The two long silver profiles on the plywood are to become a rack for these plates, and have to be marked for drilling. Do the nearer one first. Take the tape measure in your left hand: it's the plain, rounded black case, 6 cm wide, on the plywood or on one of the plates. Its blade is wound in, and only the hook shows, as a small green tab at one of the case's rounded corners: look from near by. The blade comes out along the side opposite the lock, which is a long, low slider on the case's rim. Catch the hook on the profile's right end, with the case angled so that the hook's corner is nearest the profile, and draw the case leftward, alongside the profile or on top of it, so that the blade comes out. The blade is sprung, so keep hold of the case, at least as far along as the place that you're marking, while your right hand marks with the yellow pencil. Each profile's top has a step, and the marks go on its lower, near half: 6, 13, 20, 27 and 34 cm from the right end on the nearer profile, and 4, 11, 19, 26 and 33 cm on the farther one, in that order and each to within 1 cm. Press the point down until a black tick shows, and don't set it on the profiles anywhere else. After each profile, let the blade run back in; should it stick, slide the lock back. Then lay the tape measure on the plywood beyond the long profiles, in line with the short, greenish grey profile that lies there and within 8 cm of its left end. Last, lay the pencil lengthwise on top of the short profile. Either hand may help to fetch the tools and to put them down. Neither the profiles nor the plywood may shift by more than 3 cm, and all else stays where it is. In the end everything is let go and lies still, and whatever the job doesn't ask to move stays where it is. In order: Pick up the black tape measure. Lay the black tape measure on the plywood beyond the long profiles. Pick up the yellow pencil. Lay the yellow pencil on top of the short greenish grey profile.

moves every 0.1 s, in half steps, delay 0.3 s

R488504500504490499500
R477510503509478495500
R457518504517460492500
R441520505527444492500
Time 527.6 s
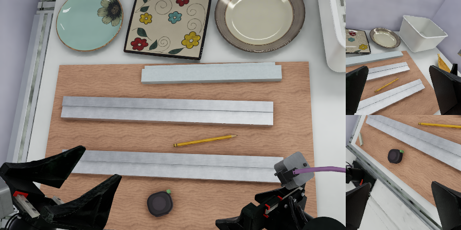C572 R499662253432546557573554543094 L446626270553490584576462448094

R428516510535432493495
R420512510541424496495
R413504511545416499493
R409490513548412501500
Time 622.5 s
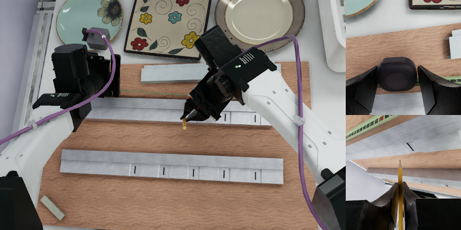C572 R473692304451587502567539436006 L423699335506573568598510482058

R473494520512502514496
R480492513508502511496
R480480511506502511496
R480472513506500511496
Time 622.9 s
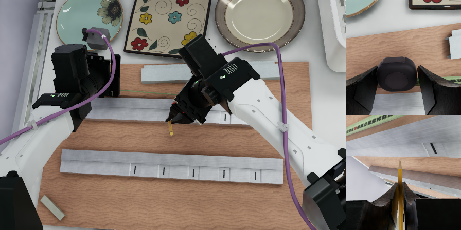C572 R466694304447585506567546441006 L423699335506573568598510482058

R482472510507500509496
R482472510507500509496
R482472510507500509496
R485474508505500509496
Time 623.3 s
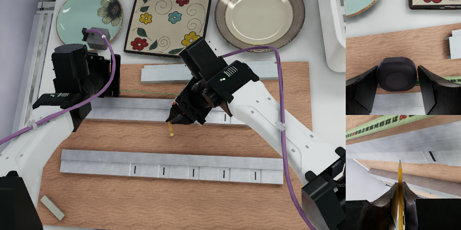C572 R466695304447584507566547441006 L423699335506573568598510482058

R489476504503500507496
R492478503503500507496
R494482499
R496486497
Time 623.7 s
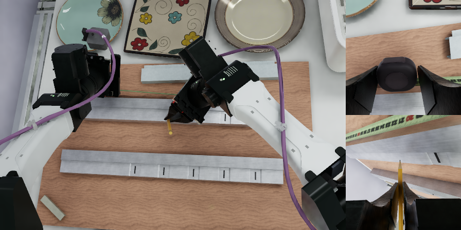C572 R465695306445583509565549441006 L423699335506573568598510482058

R498488498
R501490496
R502492498
R502492498
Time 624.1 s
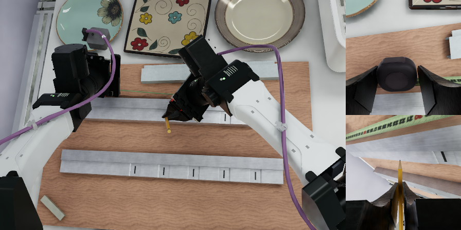C572 R464693306444582510564550441006 L423699335506573568598510482058

R502492498
R502492498
R502494498
R502494498
R502496498
hold
R503504496
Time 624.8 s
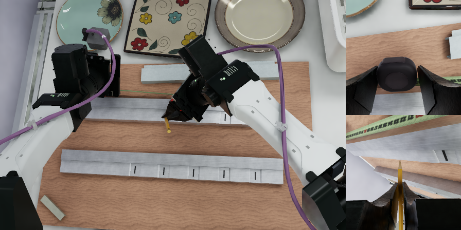C572 R464693306443582510563551442006 L423699335506573568598510482058

R501508496
R500508498
hold
hold
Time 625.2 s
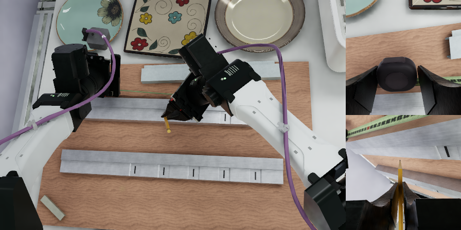C572 R464692306443582510563551442006 L423699335506573568598510482058

hold
R500506500
R500512500
R500516500
R500520500
R498518502
R498518502
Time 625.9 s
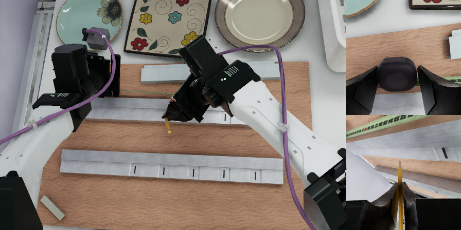C572 R464693306443582510563551442006 L423699335506573568598510482058

R498520502
R500524502
R500518502
R500514502
